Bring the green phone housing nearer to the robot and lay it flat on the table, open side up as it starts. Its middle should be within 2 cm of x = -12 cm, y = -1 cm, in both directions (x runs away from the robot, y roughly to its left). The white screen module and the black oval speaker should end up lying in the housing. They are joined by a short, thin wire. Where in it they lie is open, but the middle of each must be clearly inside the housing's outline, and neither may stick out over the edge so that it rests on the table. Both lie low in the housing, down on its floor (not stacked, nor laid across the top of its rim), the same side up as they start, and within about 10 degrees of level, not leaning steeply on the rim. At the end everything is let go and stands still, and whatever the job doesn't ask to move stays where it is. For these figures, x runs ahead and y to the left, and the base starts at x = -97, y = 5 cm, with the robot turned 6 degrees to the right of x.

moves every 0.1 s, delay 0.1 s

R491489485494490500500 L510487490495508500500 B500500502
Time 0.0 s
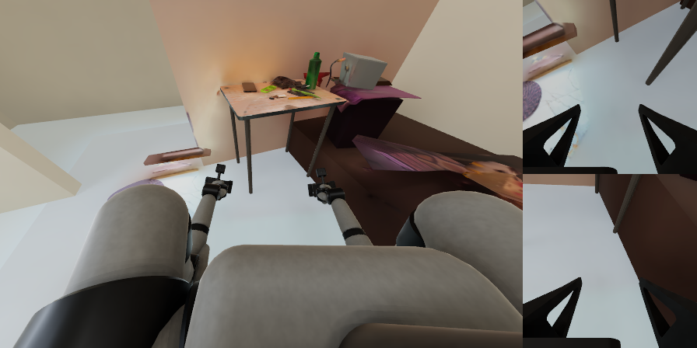C546 R584660381513567573598479502089e576604264 L446658384490567574598519495090e453603266

R481476470489480500500 L520472483490516500500
R480469463487475499493 L525465479489520499493
R481473461486476498493 L522466479489520500493
R480474460486476498492 L522467478488520500493
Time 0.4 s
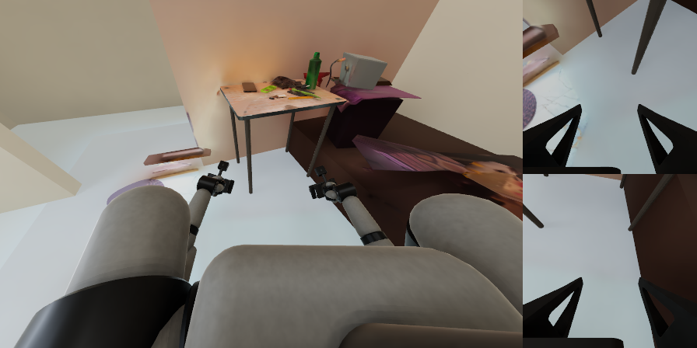C546 R577650370495577564594481530084e588599258 L454649376505576565595516473084e444600264

R479473461486475499500 L523466478488520500500
R481471462486475498494 L522464479489520500494
R482468465487476498500 L522464479489520500500
R481467465487476498494 L521464479488519500494
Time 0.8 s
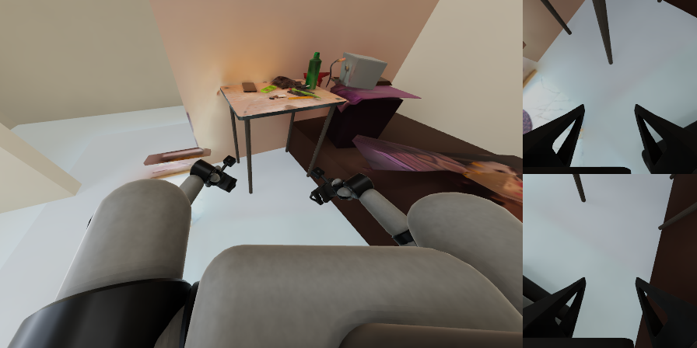C546 R568640353477588542577490563076e605586257 L464636366522586546584508446076e431588266

R482468463487475498495 L522463479489519500500
R491479479493485499500 L512475490494512501500
R500490497499496499500 L502489499499504501500
hold
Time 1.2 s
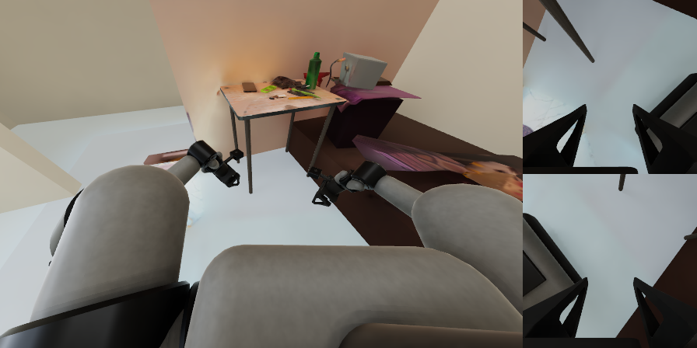C546 R563630342470593522558499582070e615570260 L471624361529590531571502429071e423575272

L500503498
hold
hold
hold
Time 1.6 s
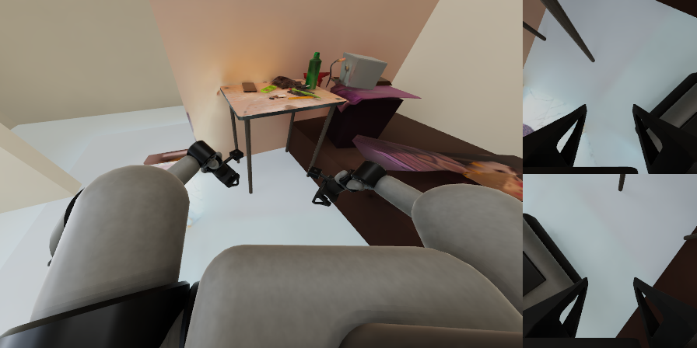C546 R562630342470593522558499582070e615570260 L470624360529591531571501429071e423575272

hold
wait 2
R500493500e500493501 L500493500e500493500
R500487500e500486501 L500486500e500486500
R502481502e499481500 L499481501e501481500
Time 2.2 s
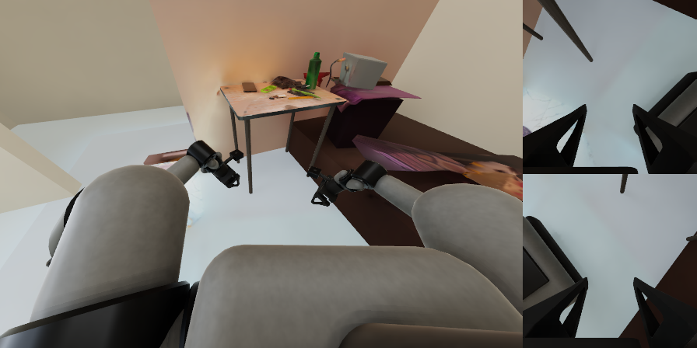C546 R561629342468592521558501582070e615569260 L471624359531591529570499429071e422574272

R502479502e497479498 L498480502e503479498
R501480501e495478497 L499481501e506478496
R501485500e494483496 L501485500e507483495
R502484500e495482496 L501484501e506482496
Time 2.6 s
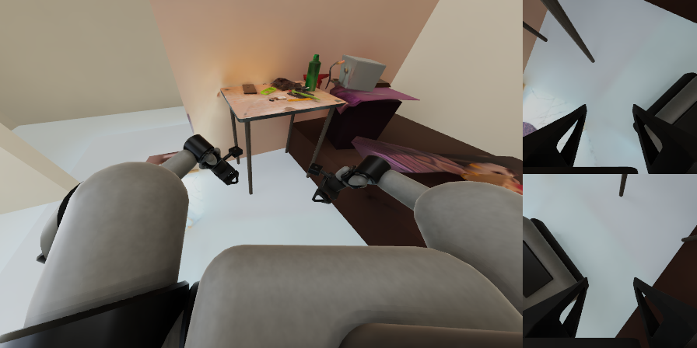C546 R561626342469592522558500582070e616567261 L470621360529591530571501429071e421572273

R501484499e495481496 L502482500e506481496
R500479500e495477497 L502478500e506477497
R501477502e495476497 L502479500e506477496
R501483502e495482497 L501483501e506482496
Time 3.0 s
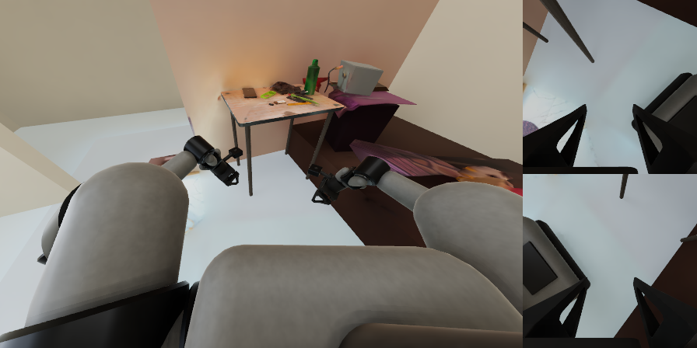C546 R561627342469593521558501582070e616567261 L470621359530591529571500429071e421572273

R501483500e495481497 L501482502e506482497
R500483500e496481497 L502482501e505481497
R501480501e495478497 L501480500e506478496
R502483503e495482497 L499483502e506482496
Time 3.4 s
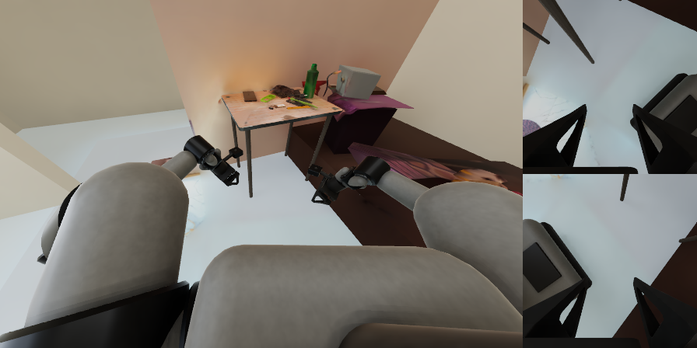C546 R561627341468592521558501582070e616567261 L471621359530591529570499429071e421572273

R501483501e495481497 L500483502e506482496
R501483501e495481497 L502482501e506481496
R501479500e496477497 L502478501e505477497
R501479500e496477497 L501477501e506477496
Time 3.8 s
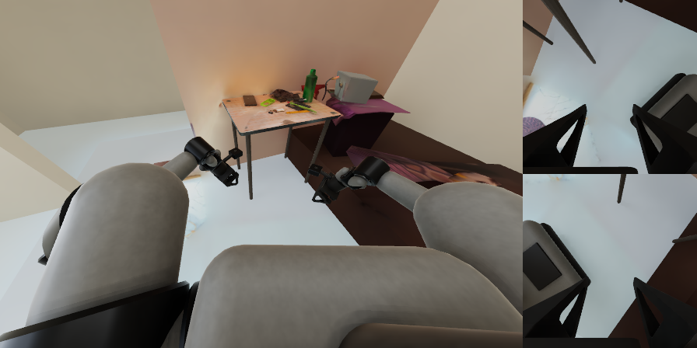C546 R561627342469592522558500582070e616567261 L470622359530591529571500429071e421572273

R501484501e495482497 L500483502e506483496
R501484500e496482497 L501483502e505482497
R501483500e496481497 L503482501e505481497
R501480501e495478497 L501479501e506478496
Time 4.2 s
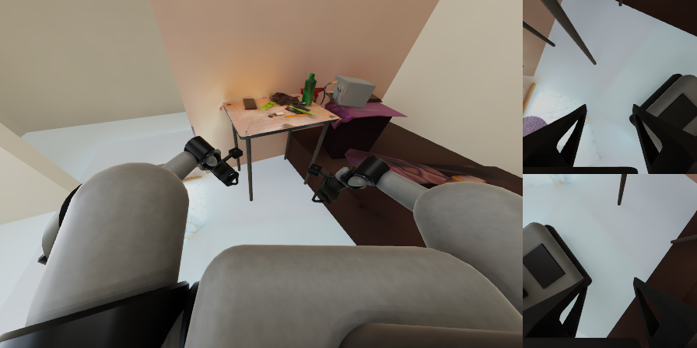C546 R561627342468592521558501582070e616567261 L470622359530591529570499429071e421572273

R501484501e495482497 L500483502e506482496
R501483500e496481497 L500483502e505482496
R501483500e496481497 L501481501e505481497
R501480501e495478497 L501479501e506478496
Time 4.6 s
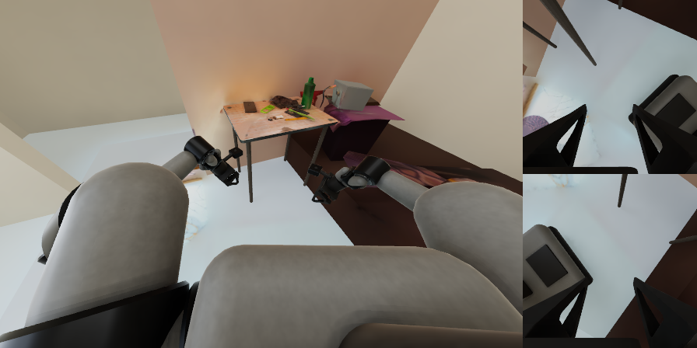C546 R561627342468592521558501582070e616567261 L471622359530591529570499429071e421572273

R502484502e495482496 L500483501e506482496
R502483501e495481497 L500483502e506482496
R501483500e495481497 L501482501e505481496
R501480499e496477497 L502478501e505477497
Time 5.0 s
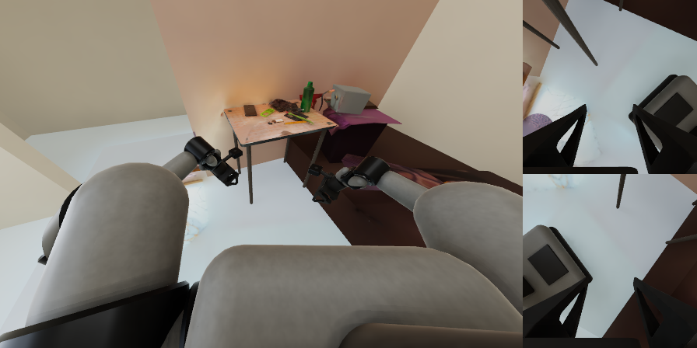C546 R562627342469593522558500582070e616567261 L470622359529591529571500429071e421572273

R500479500e495477497 L502477501e506477497
R501484501e495482497 L501483502e506482496
R501484501e496482497 L500482502e505482497
R501483500e496481497 L501481502e505481497
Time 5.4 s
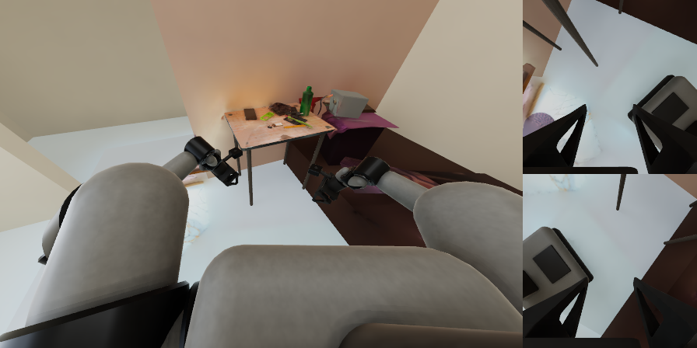C546 R561627342469593522558500582070e616567261 L470622359529591529571500429071e421572273

R501480501e495478497 L501480501e506478496
R502484501e495482497 L500483502e506482496
R501483501e496481497 L500482502e506482497
R501484500e496481497 L501481501e505481497
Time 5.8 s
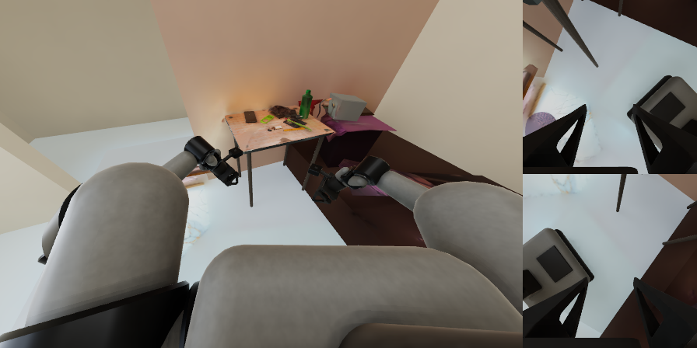C546 R561627342469592522558500582070e616566261 L470622359529591529571500429071e421572273

R502480501e495478496 L501479501e506478496
R502484501e495482496 L500483501e506482496
R501484500e495482496 L501483501e506481496
R501484499e495481497 L502482501e505480496
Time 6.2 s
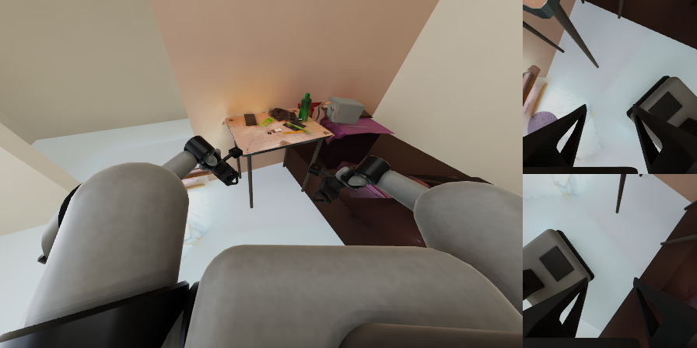C546 R562627342469593522558500582070e616567261 L470622360529591530571501429071e421572273

R500479499e496477497 L502477501e505477497
R500478501e495477497 L501477502e506477496
R502483502e495482497 L500484501e506483496
R501483501e496481497 L501483501e505482497
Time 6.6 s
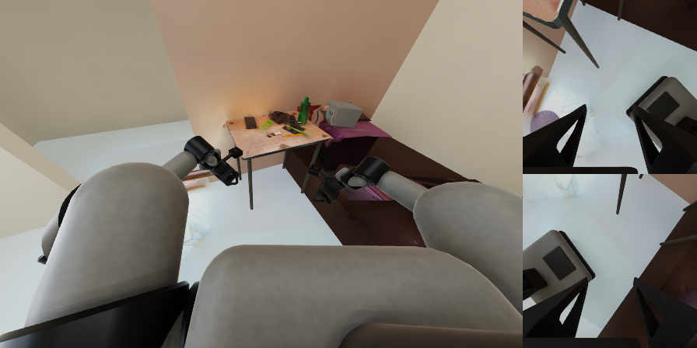C546 R562627342469593522558500582070e616567261 L470622360529591530571501429071e421572273

R500484499e496481497 L502483500e505482497
R501480501e495478497 L502479502e506479496
R503484502e495482497 L500483502e506482496
R501484500e496481497 L501483501e505482496
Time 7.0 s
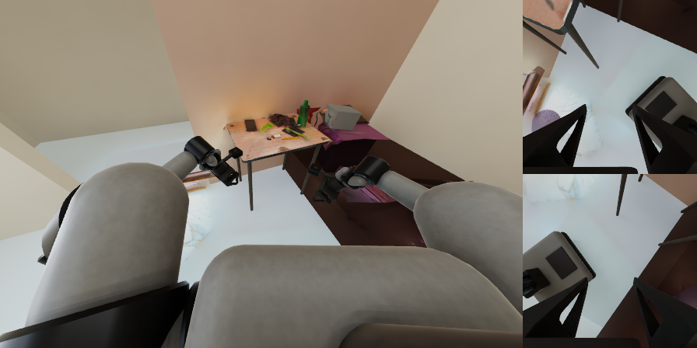C546 R561627342469592522558500582070e616567261 L470622360529591530571500429071e421572273

R501484499e496481497 L502481501e505481497
R502480501e495478497 L501479501e506478496
R502483502e495482497 L500483502e506482496
R500484500e495482497 L501483501e506482496
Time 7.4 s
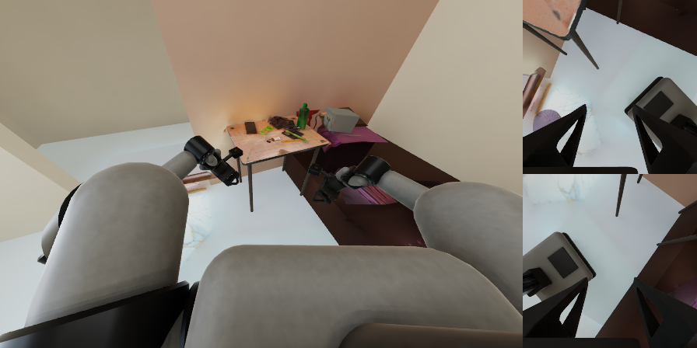C546 R562626342469593522558500581070e616567261 L470621360529591530571500429071e421572273

R500484499e495481497 L501481501e505480496
R500479500e496477497 L502478501e505477497
R501478501e495477497 L501477502e506477497
R501483501e495482497 L500483502e506483496
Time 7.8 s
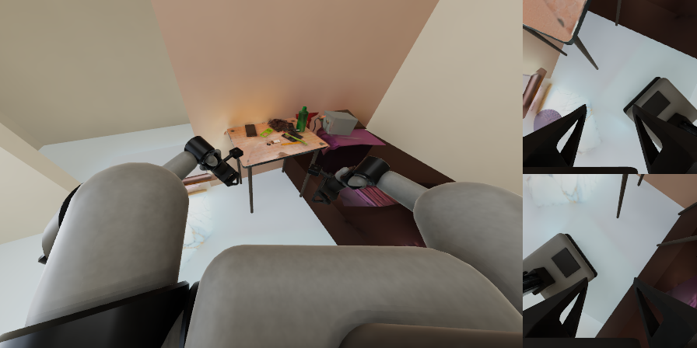C546 R561627342469592522558501582070e616567261 L470622359530591529570500429071e421573273

R501484500e496481497 L501483501e505482497
R500488499e496485497 L502487500e505485497
R501491501e495489497 L501490501e506489496
R502494501e495492497 L500492502e506492497
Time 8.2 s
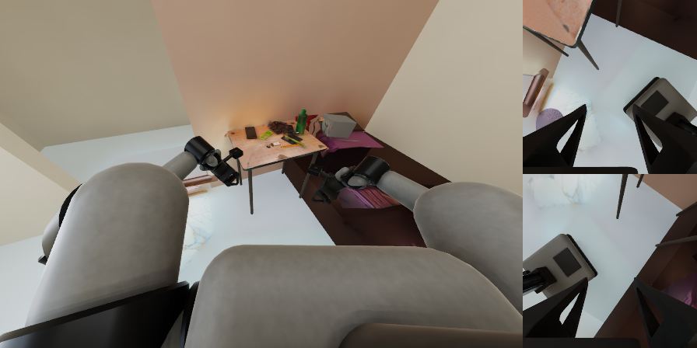C546 R561627342469592522558500582070e616567261 L470622359529591529571500429071e421573273

Re496496497 L501496501e505496497
Re496497497 L502498502e505497497
Re496497498 L502498501e505498497
L502497502e505498497
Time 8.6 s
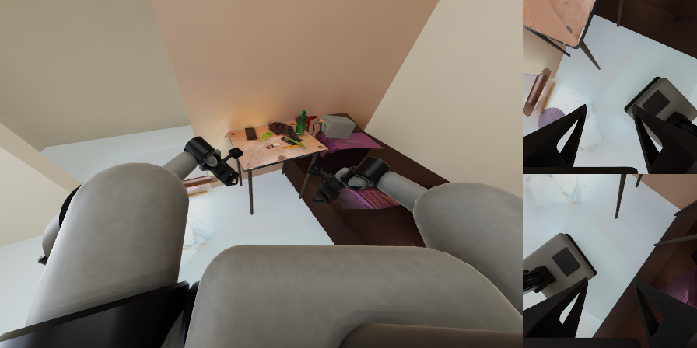C546 R562627342469593522558500582070e616567261 L470622359529591529571500429071e421572273

L501498501e505497497
L501498501e504497497
Le504497497
Le504497497
B505500500
B510499500
B514499500
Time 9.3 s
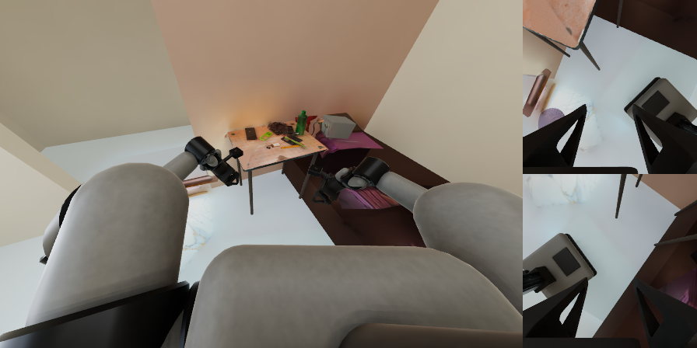C546 R562627342469593522558500582070e616567261 L470622360529591530570500429071e422573273

B518499500
B518498500
B519498500
B519497500
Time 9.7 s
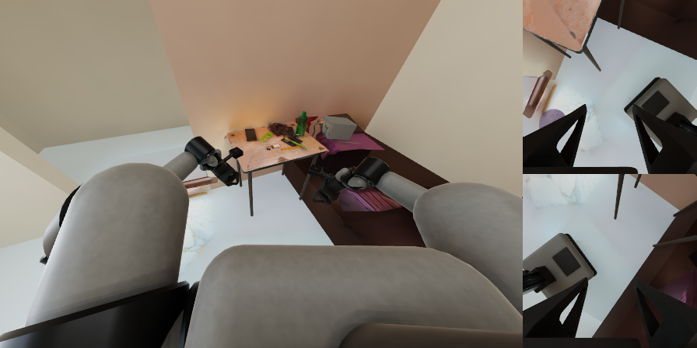C546 R562627342469593522558500582070e616567261 L470622360529591530570500429071e422573273

B519497500
B519497500
B519497500
B519497500
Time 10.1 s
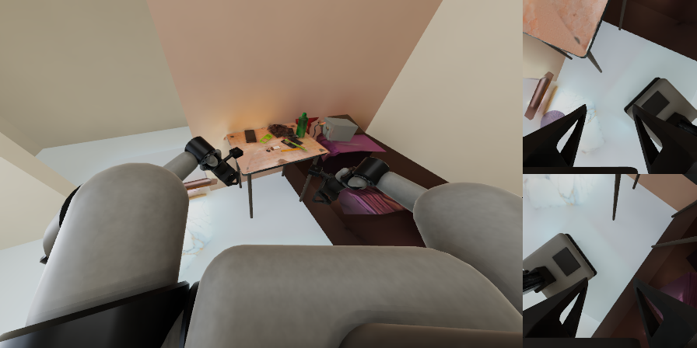C546 R562627342469593522558500582070e616567261 L470622360529591530570500429071e422573273

B519497500
B518497500
B518497500
B518497500
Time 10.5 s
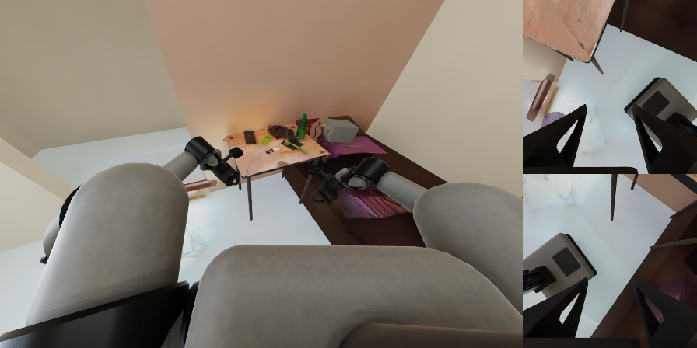C546 R562627342469593522558500582070e616567261 L470622360529591530570500429071e422573273

B519498500
B519498500
B519498500
B519497500
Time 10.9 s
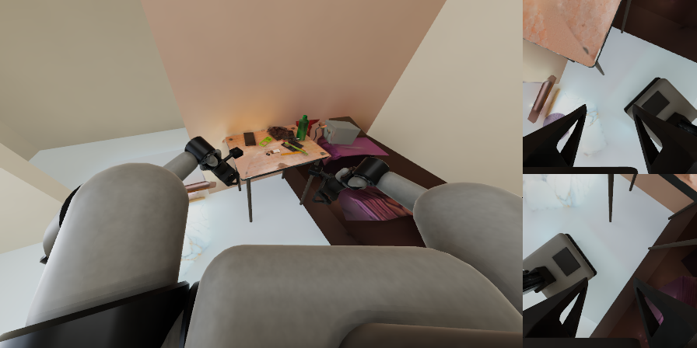C546 R562627342469593522558500582070e616567261 L470622360529591530570500429071e422573273

B519497500
B519497500
B519497500
B518497500
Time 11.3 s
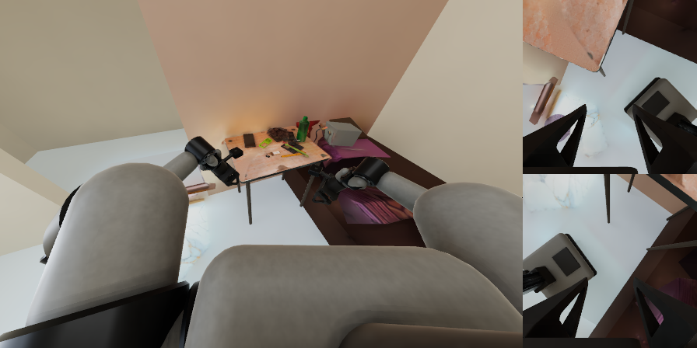C546 R562627342469593522558500582070e616567261 L470622360529591530570500429071e422573273

B518497500
B518497500
B519497500
B519497500
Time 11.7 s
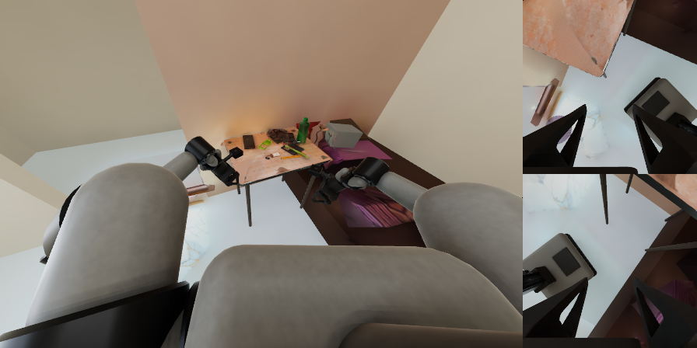C546 R562627342469593522558500582070e616567261 L470622360529591530570500429071e422573273

B519497500
B519497500
B519497500
B518497500
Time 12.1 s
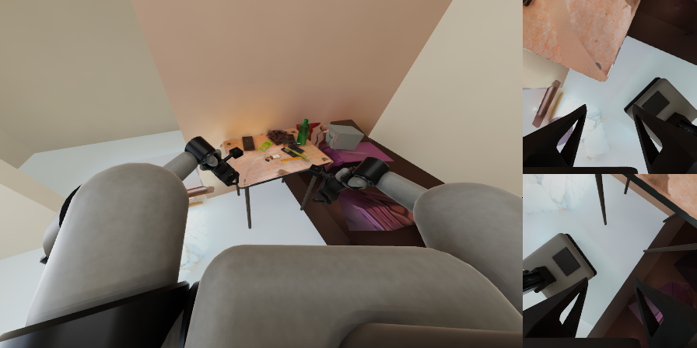C546 R562627342469593522558500582070e616567261 L470622360529591530570500429071e422573273

B518497500
B518497500
B519498500
B519498500
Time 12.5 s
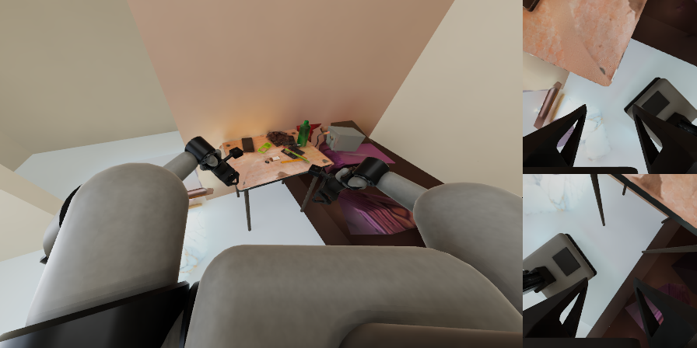C546 R562627342469593522558500582070e616567261 L470622360529591530570500429071e422573273

B519498500
B519497500
B519497500
B519497500
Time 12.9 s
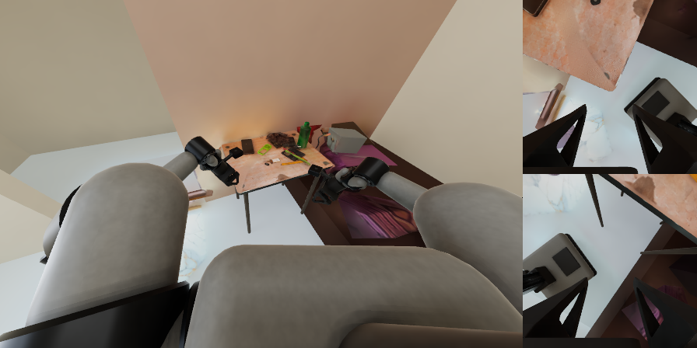C546 R562627342469593522558500582070e616567261 L470622360529591530570500429071e422573273

B519497500
B518497500
B518497500
B518497500
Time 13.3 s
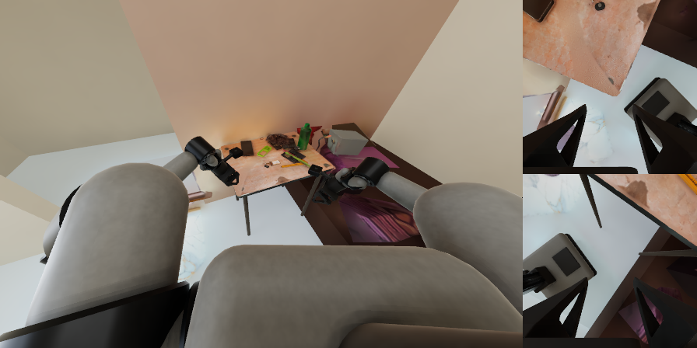C546 R562627342469593522558500582070e616567261 L470622360529591530570500429071e422573273

B519497500
B519497500
B519497500
B519497500
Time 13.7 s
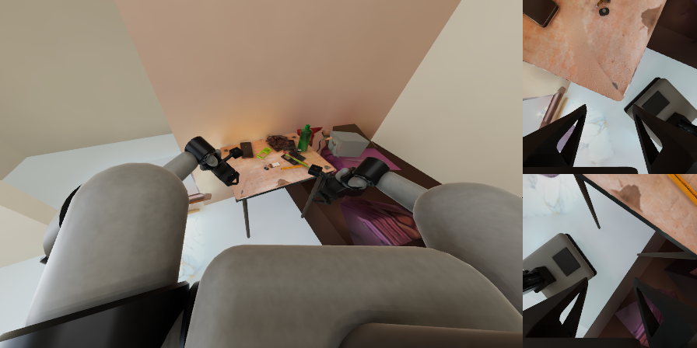C546 R562627342469593522558500582070e616567261 L470622360529591530570500429071e422573273

B519497500
B519497500
B519497500
B518497500
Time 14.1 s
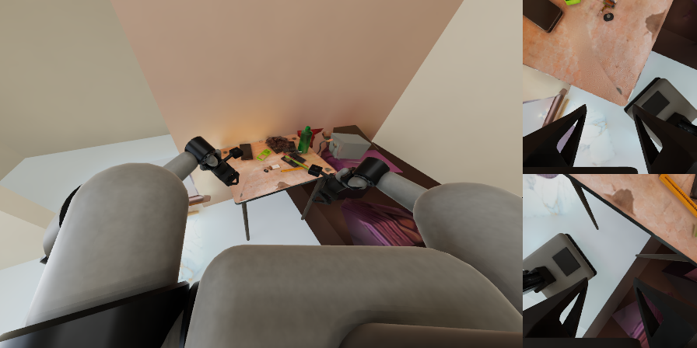C546 R562627342469593522558500582070e616567261 L470622360529591530570500429071e422573273

B518498500
B518498500
B519498500
B519497500
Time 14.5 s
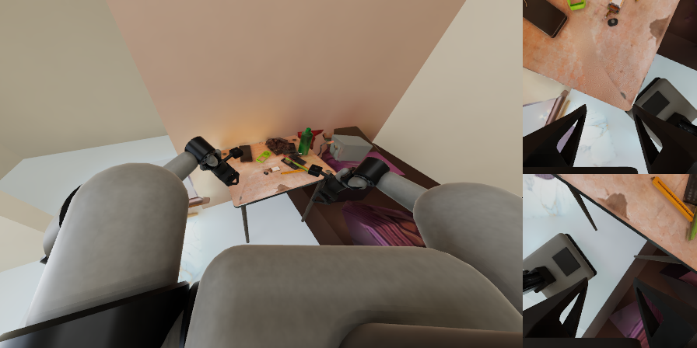C546 R562627342469593522558500582070e616567261 L470622360529591530570500429071e422573273

B519497500
B519497500
B519497500
B519497500
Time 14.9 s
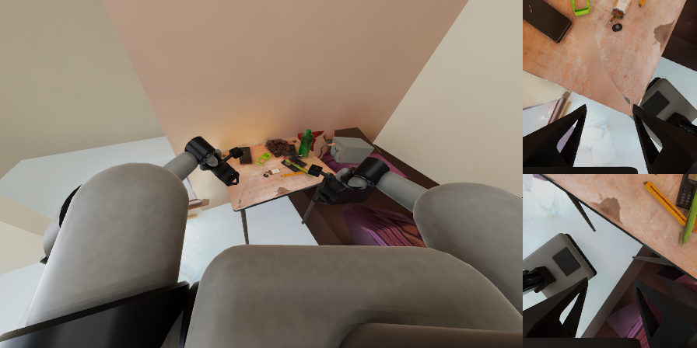C546 R562627342469593522558500582070e616567261 L470622360529591530570500429071e422573273

B519497500
B518497500
B518497500
B518497500
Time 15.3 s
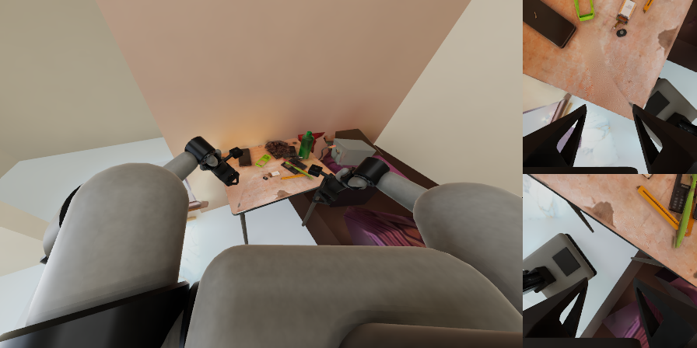C546 R562627342469593522558500582070e616567261 L470622360529591530570500429071e422573273

B519497500
B519497500
B519497500
B519497500
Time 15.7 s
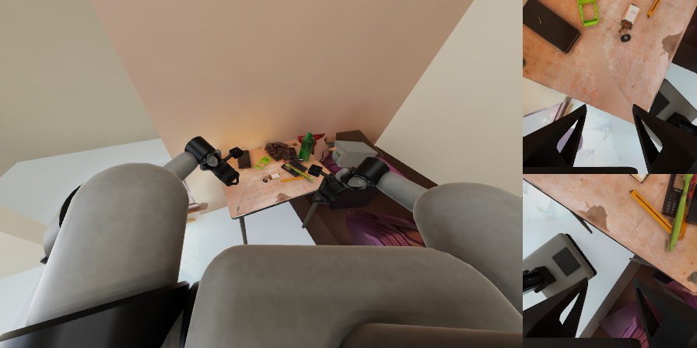C546 R562627342469593522558500582070e616567261 L470622360529591530570500429071e422573273

B519497500
B519497500
B518497500
B518498500
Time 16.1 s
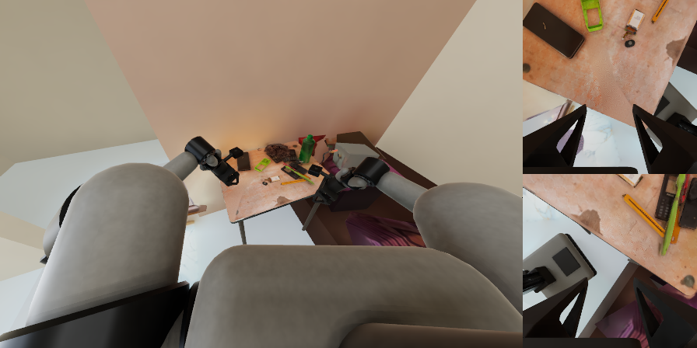C546 R562627342469593522558500582070e616567261 L470622360529591530570500429071e422573273

B518498500
B519498500
B519497500
B519497500
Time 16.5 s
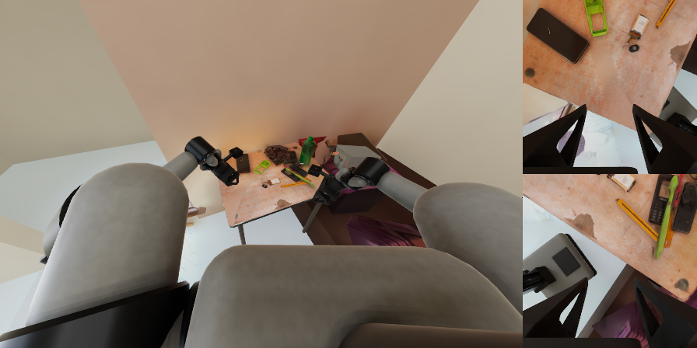C546 R562627342469593522558500582070e616567261 L470622360529591530570500429071e422573273

B519497500
B519497500
B519497500
B519497500
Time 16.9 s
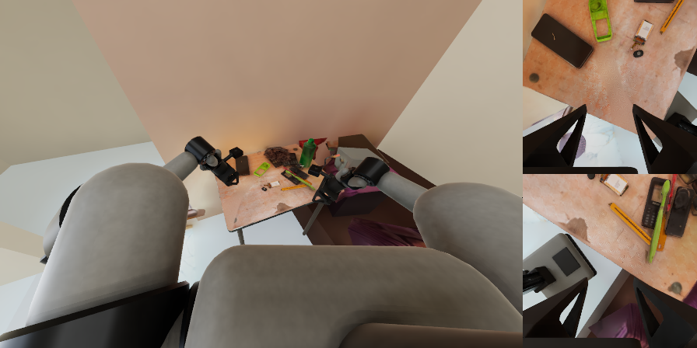C546 R562627342469593522558500582070e616567261 L470622360529591530570500429071e422573273

B518497500
B518497500
B518497500
B519497500
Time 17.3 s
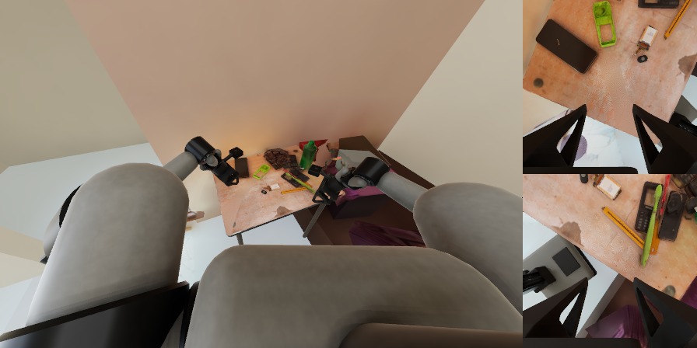C546 R562627342469593522558500582070e616567261 L470622360529591530570500429071e422573273

B519497500
B519497500
B519497500
B519497500
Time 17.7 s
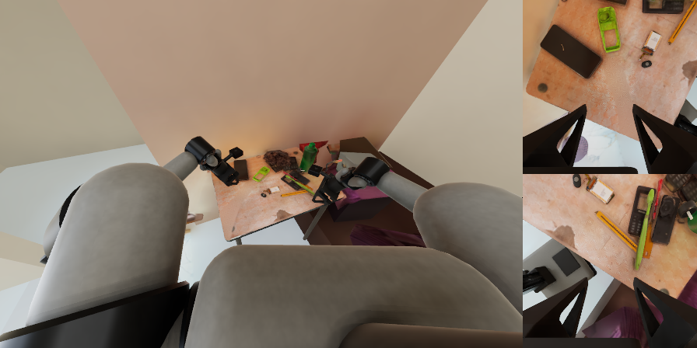C546 R562627342469593522558500582070e616567261 L470622360529591530570500429071e422573273

B519497500
B518498500
B518498500
B518498500
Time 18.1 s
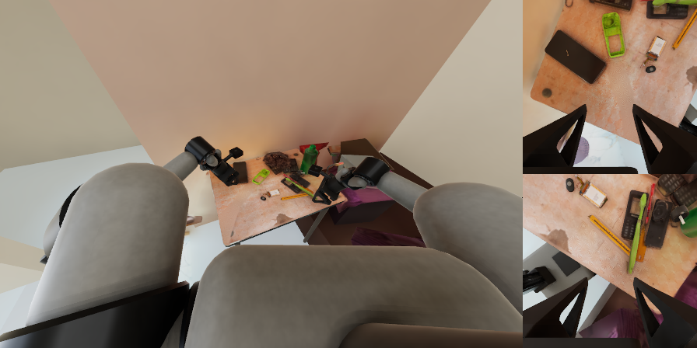C546 R562627342469593522558500582070e616567261 L470622360529591530570500429071e422573273

B519497500
B514497500
B509498500
hold
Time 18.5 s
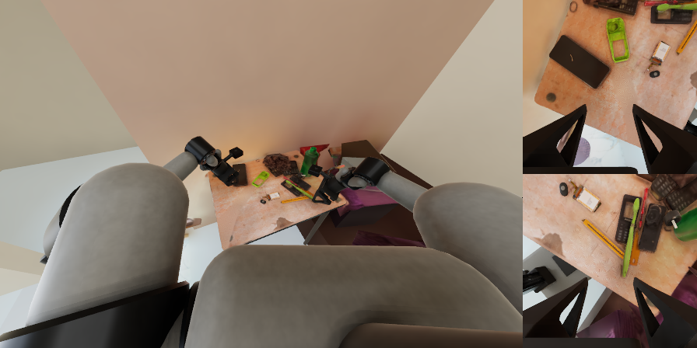C546 R562627342469593522558500582070e616567261 L470622360529591530570500429071e422573273

hold
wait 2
L514506512500498500500
L529512524499495500500
L539516529499494500500
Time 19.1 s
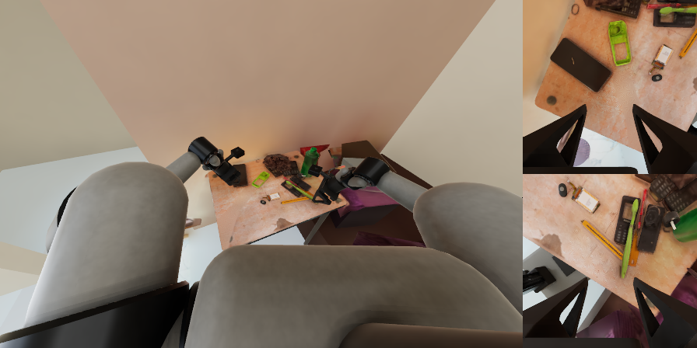C546 R562627342469593522558500582070e616567261 L473624362529591530572500431071e425575276

L540511532500494500500
L539511532500494500500
L538513530500494500500
L540513529500495500500e544498527
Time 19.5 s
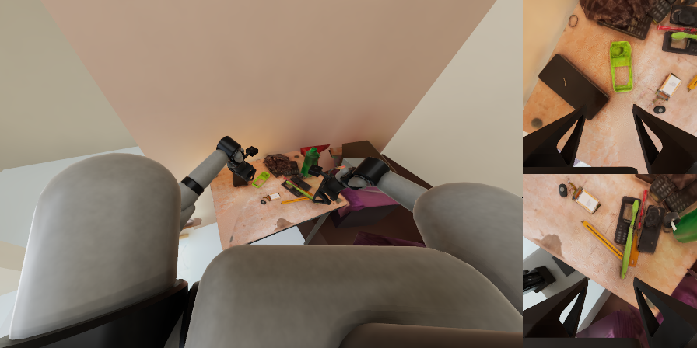C546 R562627342469593522558500582070e616567261 L488631374525591532578500438071e442581288

L541513530500495499500e545493527
L538511528500496499500
L535512524500497499500
L525513519
